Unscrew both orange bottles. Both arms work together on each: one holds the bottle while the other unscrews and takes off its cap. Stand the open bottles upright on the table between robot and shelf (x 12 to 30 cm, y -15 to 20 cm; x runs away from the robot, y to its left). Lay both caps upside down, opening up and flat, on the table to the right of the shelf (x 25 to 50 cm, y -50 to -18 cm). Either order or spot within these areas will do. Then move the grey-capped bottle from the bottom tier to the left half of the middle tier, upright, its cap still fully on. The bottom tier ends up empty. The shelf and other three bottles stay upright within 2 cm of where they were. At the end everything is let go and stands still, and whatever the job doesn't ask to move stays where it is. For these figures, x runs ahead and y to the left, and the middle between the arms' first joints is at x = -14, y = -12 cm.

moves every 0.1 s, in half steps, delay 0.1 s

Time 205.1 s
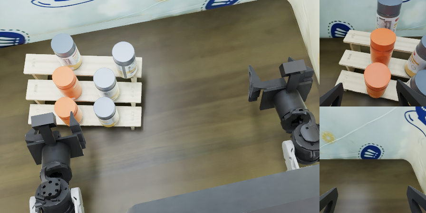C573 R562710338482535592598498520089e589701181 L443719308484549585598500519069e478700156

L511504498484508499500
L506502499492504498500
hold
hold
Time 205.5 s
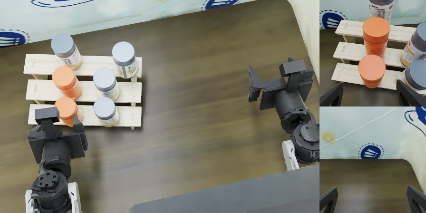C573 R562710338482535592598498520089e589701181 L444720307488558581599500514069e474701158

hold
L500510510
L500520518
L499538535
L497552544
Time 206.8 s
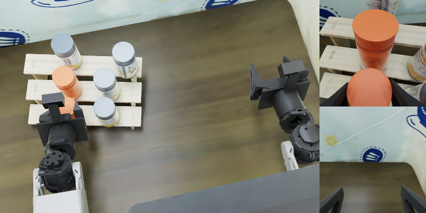C573 R558707338476528593597499525074e592700181 L444732319489558581599499514051e472705168

R408504464529464506500 L500494492500500502485
R402502461533462507500 L499488487500500502485
R398500460535460508500 L502464474
R400500460535460508500 L505444458502502502490
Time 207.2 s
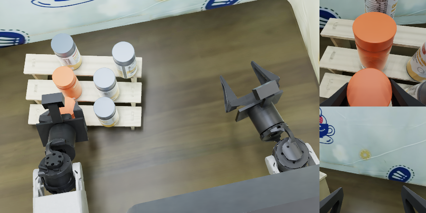C573 R537706330451504587587495549075e598699180 L445729317490558581599499513051e471704165

R400498460534460505500 L516416446507508508490e473474435
R400492462536460506500 L525404442510512512490e459466424
R400488462535460508500 L545398444517522518490
R402492461533460507500 L563400452522530523490
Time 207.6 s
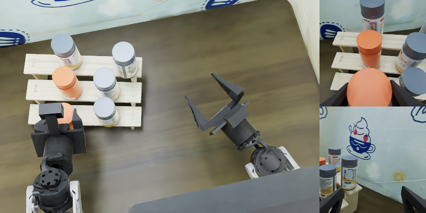C573 R519705322431484571572485567075e602700185 L448713309491552585600504508051e467700156

R402492461533460507500 L583414465528538533490
R403490459533460507500 L593422477533544538490
R408490462532462505500 L601440489535546538490
R414490463532464505500 L598450499536546541490
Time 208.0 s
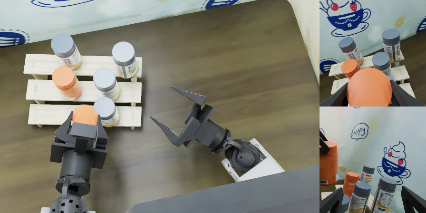C573 R495703310414466538549469581075e601705199 L468695303508530595594530482051e451692145

R438492476523474505500 L574466506528536533490
R458494487514482503500 L547478510518524522490
R482496496506492501500 L517488508510510512490
L505496503505504503490
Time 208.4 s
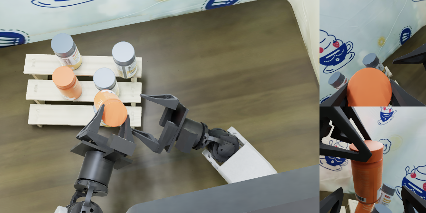C573 R486701306411460522538460583075e599707207 L479689304522519596584547471051e439689146

hold
hold
hold
hold
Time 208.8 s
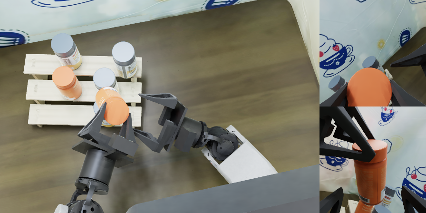C573 R485701306411460521538459583075e598707208 L480689304523518596583548471051e438689147

hold
R489498504
R476494507
R454488513
R439478520
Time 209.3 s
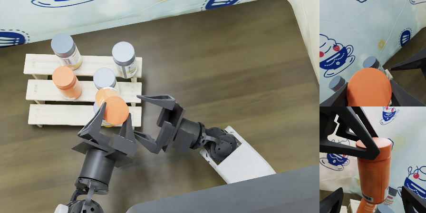C573 R483702306410461521537459584075e597708209 L480689304523518596583548471051e438689147

R445474517
R458476514
R479488510
R491496506
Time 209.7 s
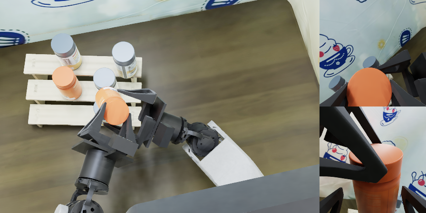C573 R473698308411460520537460584075e590709212 L480689304523518596583548471051e438689147

R497496505500502500461
R497498503500502500461e506500509
R498498502500500500474e510500510 L500500500500500500514
R496498499500498500486 L500500500498500502513
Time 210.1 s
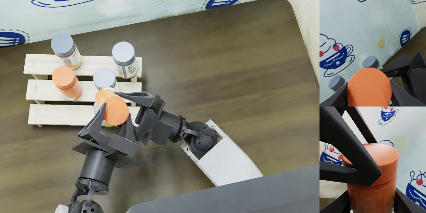C573 R474698309411460522539460583050e589709212 L479689304523518596583548471052e438689147

R500500500505500497486 L500502498498502502511
R502500502507504495486 L500504498498504502500
R512504503517510485490 L506514491492512507500
R522508501529516478490 L507520485490516510500
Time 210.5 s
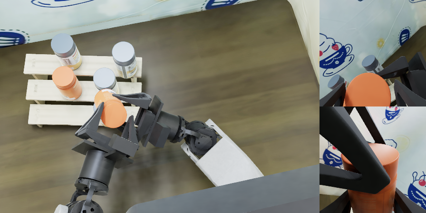C573 R473699309409464520536452580050e591709212 L480690303526520595581548468063e435688147

R531508498539522470490 L507528479490520518500
R533514491544522466490e541490472 L509534475491520525500
R534512487544522465490e551488474 L509534477498516530500
R538512486545520461490 L511536478502512531500
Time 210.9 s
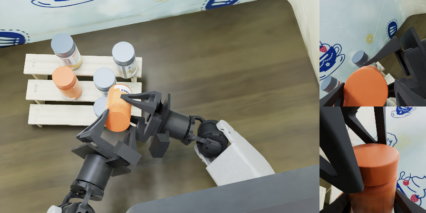C573 R479702308405480526531422554050e594708207 L482696299533529590568558456063e427684148

R534506487542520466490 L509532479506506530500
R528502485537518471490 L506530483510500529500
R519500488525512481490 L505524487508498520500
R513496488517508489490 L504520491503498513500
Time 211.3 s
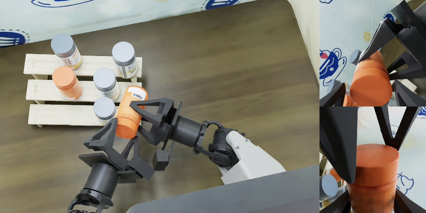C573 R484704307406493534518406530050e600706202 L484700297530529591556571458063e422681148

R508498493509504498490 L499510496503498507500
R501494496 L498504500
R499494496 L498504500500498502473
R500496498 L498504502498498502473
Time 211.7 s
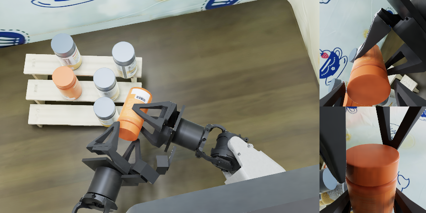C573 R485704307407494536515404525050e602705200 L484701296528528592554574460057e423681147

R500496498 L500502500497498493485
R500496498 L500502502495496487486
R500496498 L502502500486488458486
L500502498479480436486
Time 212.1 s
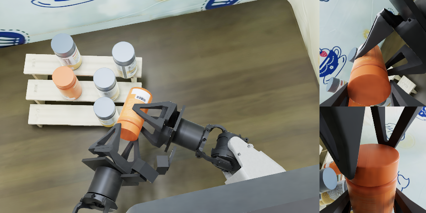C573 R485704307407494537516404525050e602705200 L484701296529529591560569460051e426682146

R498496498 L501504496474472419490
L503502497470468410490
L503502497468468399490e653524465
L503502497466464390490e670522471
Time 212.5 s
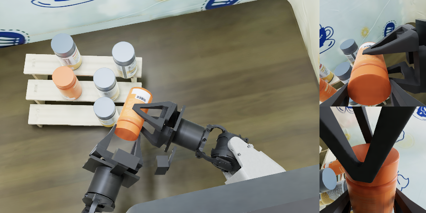C573 R485704307407494537516404525050e602705200 L484701296529528592590524464051e443686140

L503500495464462382490e689516477
L503500495462460373490e712510486
L502498490459458366490e728500496
L501496486459456358490e740490506
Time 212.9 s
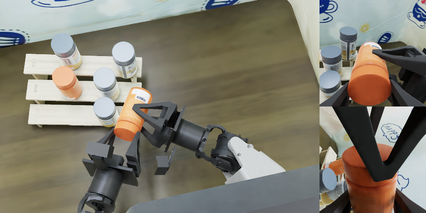C573 R485704307407494536516404525050e602705200 L484701296528529592593467482051e467688137

L501494478462460371490e706480501
L498490469468464383490e671472494
L499488467476474411490e612470485
L499490467485484444490e556472479
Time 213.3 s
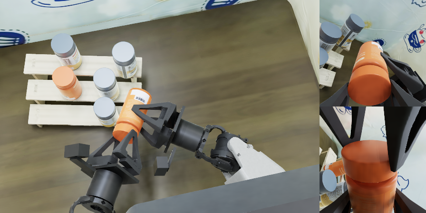C573 R485704306407493536516404525050e602705200 L483700294528528592570428501051e484687136

L500496480494494478490
L500502492
hold
R500504500
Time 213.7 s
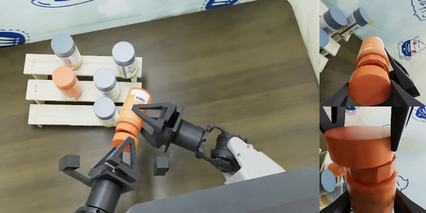C573 R485703306407493536517405525050e602705200 L484701290528528592556418508051e491684133

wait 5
R501502504 L501498496
R502504509 L499498494
R503516505490498500490 L496496489
R502526502479494502490 L495498485e468488479
R496546483460490504490 L497500485e464488478
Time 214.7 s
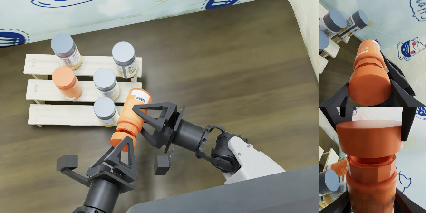C573 R485705306407495535517406530050e602705200 L483699290528528592556417508051e490684133

R489562467446486505490 L499502487
R487576454435482507490 L502502492
R485580454429482507490 L501500496
R485584456427482507490
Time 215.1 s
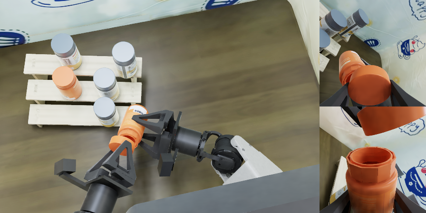C573 R483720299403504523514430570050e602705201 L482699288529528592557418507051e485683130

R486582462429482507490 Le486498497
R487580473429482507490 Le484498497
R487578483429482505490 L502504498
R488574489442484504490
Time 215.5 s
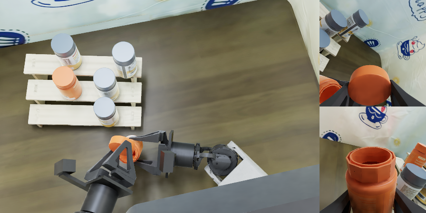C573 R481735292401507508506470595050e600706203 L482699288529528592556418507051e484682130

R487572493452488504490
R491560496471492504490
R492550500487496501490
R496528501 L505502505509506504490
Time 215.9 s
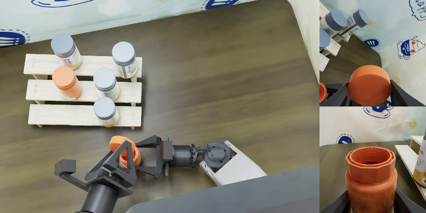C573 R480749290400506499499499600050e596708209 L482699288528528592557418508051e483682130

R495510503 L510500510519512506490e446508503
R496500501500500502526 L517506518530522513490e417518513
R496498501500500502526 L517506524539526517490
R500496500500500502521 L522506529543528517490
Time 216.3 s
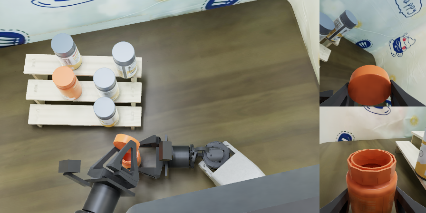C573 R480752290400506499499500600072e595708210 L486698290538511592561422484051e473685132

R504494499 L526506530543528517490
R527476500 L531506529543528517490
R549460500498500502500 L532504531545528520490
R578440507486506509500 L538504533545526520490
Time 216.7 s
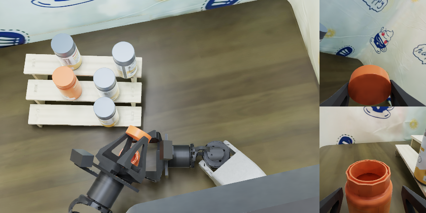C573 R481747290400504499499500600075e597708208 L492699294553491584562436454051e461690140

R596434508473512513500 L540504535545526520490
R596428508457520521500 L545502536545526520490
R589422507447524529500 L551502538545526520490
R582422507440528532500 L558500537545524520490
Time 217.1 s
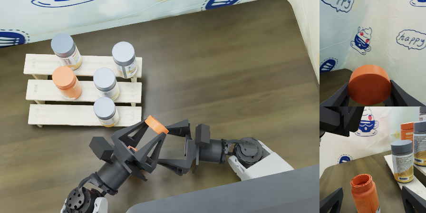C573 R500733296401492511509523597075e606704200 L501700299570475567557463427051e454698155

R580418507438528532500 L561500538544522522490
R580416509436530529500 L568500537544522522490
R581418511435528527500 L574498538545522520490
R579422511438526523500 L566496537537518516490
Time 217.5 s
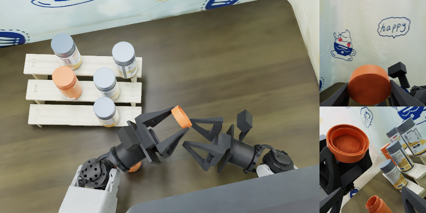C573 R517716300409482537518565574075e608698183 L515702304583469546547495412051e452704171

R574424510442524520500 L554496532530514515490
R552442505458518515500 L530496521519508508490
R535458501471512510500 L514496513509504504490
R513486499485506505500 L505502505
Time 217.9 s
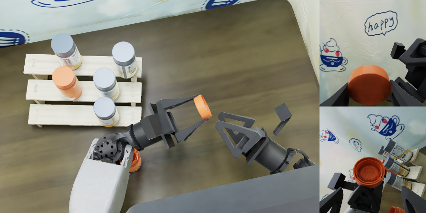C573 R531704303418489556518588544075e603692169 L524701309589469533539515409051e454707184

R502492498 L504502501
hold
hold
hold
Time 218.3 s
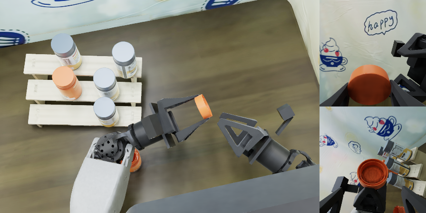C573 R532702303419490558517590539075e600692168 L525701309589469533539515409051e454708185

R492500507
R481498512
R465496527
R453494537
R458492536
R469492530
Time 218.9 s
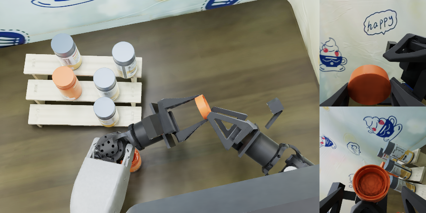C573 R525701309419489558517590540075e597695171 L525701309589469533539515409051e454708185

R482498517
R490500510
R495500505500500500460
R497502503500500500460
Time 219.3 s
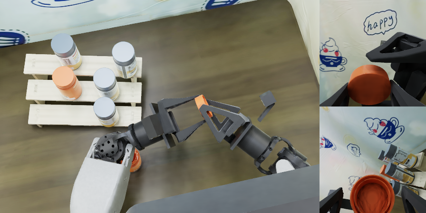C573 R523701311420489558517590540062e594697174 L525701309589469533538515409051e454708185

R498502502500500500474 L500500500502500500520
R496500501500498500486 L500500500502500500520
R496500501498498500486 L496502499500500500516
R497500503500500500486 L492502498
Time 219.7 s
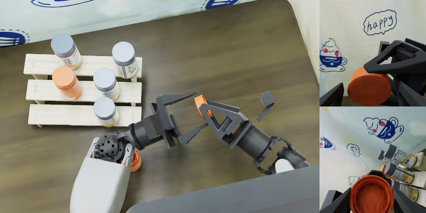C573 R522701311419490558517590539050e594697174 L525701309590469532538516409069e453708185

R503510507503502495490 L473510492498498502500
R509520508504502491490 L455514488497494503500
R521550519511502476490 L420520499487482512500
R533576529516502463490 L405524506480470518500
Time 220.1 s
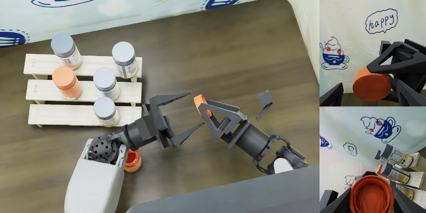C573 R523706312420493559524588542050e596698176 L517703309589473538543515411069e450706181

R542602542520504445490 L390520517470460524500
R545610547522506437490 L389516523465454527500
R541610546523506431490 L385510522464452527500
R537608545521504431490 L383508520464454525500
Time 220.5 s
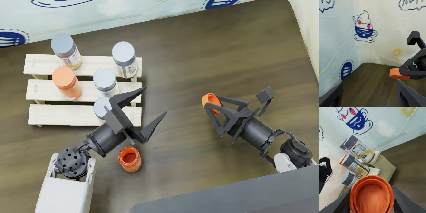C573 R530725320424515563555567551050e604699183 L496706315576497564564507424069e445703172

R534602542519504428490 L382510518463454521500
R535598546520506427490 L379510519466456517500
R527582538518506434490 L380508517466458513500
R521572535514504444490 L378508515466458513500
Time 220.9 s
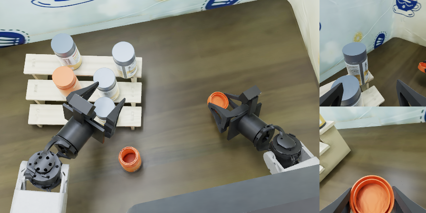C573 R538748328444544571582519554050e609700191 L468708321547529583587500451069e442700167

R515548524510502463490 L384504514469460512500e512508513
R513528517505502478490 L393500514472462508500e513512523
R509512508502502490490 L421498514483472504500
R505504503 L446494511489482504500
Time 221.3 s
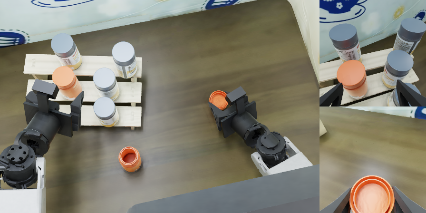C573 R539754331453549573585502553050e609702195 L448710322524547585596499473069e443701169

R503500503 L476498505494492501500
L494498501
hold
hold
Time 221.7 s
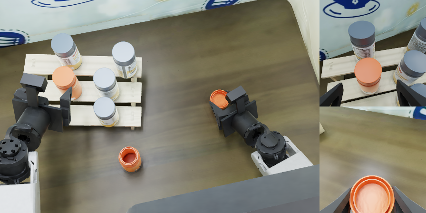C573 R539754332454549574585501553050e610702196 L443710323519551584598500479069e443702171

hold
hold
hold
R500510500 L500510508
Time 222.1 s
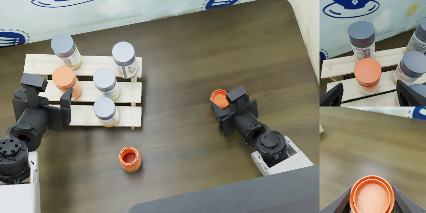C573 R540754332454549574585500553050e610702196 L443710323519551584598499478069e443702172

R500520500 L501520516
R500530500 L501538533
R498534500 L504550546
R498524500 L504548548
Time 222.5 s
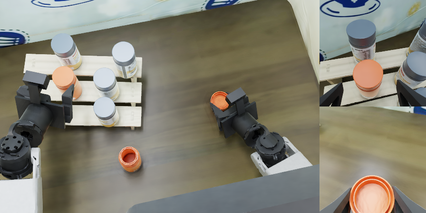C573 R540759332454550573585500553050e609702197 L444714327519551584598499478069e443703174

R496514499 L501538545
R496504501500500502522 L500522531
R494500501502500502522 L500512520
R496494499500500502517 L498506508500498502467
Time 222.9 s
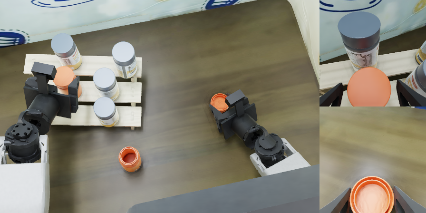C573 R541762332455550574585499553069e609702197 L444721334519551584598498479069e445705181

R497490495 L500504502500500502467
R499460487503500503505 L500502500500500502480
R498432479507498506505 L500502498500500502486
R482414468519492516500 L500496492500500500486
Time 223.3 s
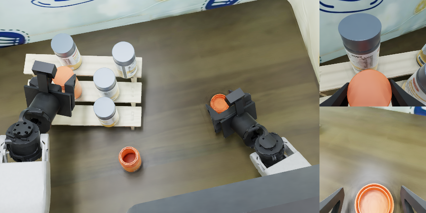C573 R539756332453548574585500553073e610702196 L444721335519550584598499479051e445705181

R470412461530486523500 L499490487500500502486
R442416455543478530500 L503468468e484488468
R424422453550474533500 L507452450502500502490e484484450
R408422452551468531500 L516438424507504506490
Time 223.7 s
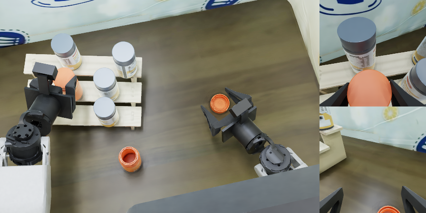C573 R532738325439519577578499562075e612699190 L445717332519550584598499479051e444704177

R411428458548468525500 L526436407510504508490
R409420468547468520500 L550436400516508512490
R406416472545468518500 L559440404519510514490
R444450486527480510500 L542462435512508511490
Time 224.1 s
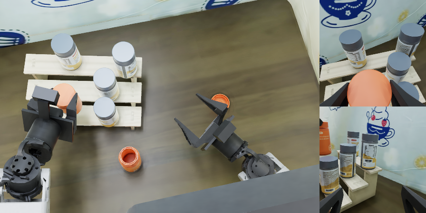C573 R513723316422484561563488577075e611701194 L451704316518543588597507476051e444698161

R442450485525480507500 L558462447521510517490
R425438476533474507500 L579450454533514526490
R402428463539466508500 L607446460542522532490
R405422474539468508500 L611460471542522534490
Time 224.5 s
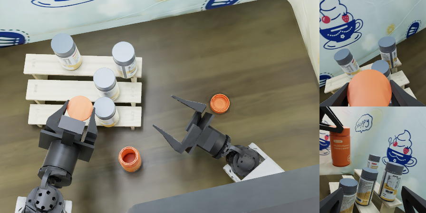C573 R496711308413467537547471584075e607704203 L468692305522525594591530471051e443692148

R434440486529478506500 L578476490533516526490
R454460494520486504500 L551482499525512518490
R478480497508494502500 L520492504512504511490
R491496496 L503496505505500505490
